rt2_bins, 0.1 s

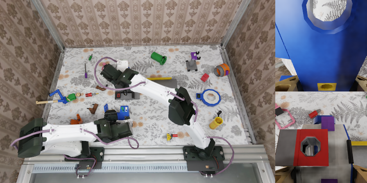R 371 95 171, 71 0 -70, 1 -100 1, 56. L 167 157 96, 74 7 -67, -67 -7 -74, 48. Camera -158 1 948, 49 3 -87, 0 -100 -3

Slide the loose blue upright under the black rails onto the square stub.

0 128 128 128 128 128 128 213 127 126 128 119 124 135 247
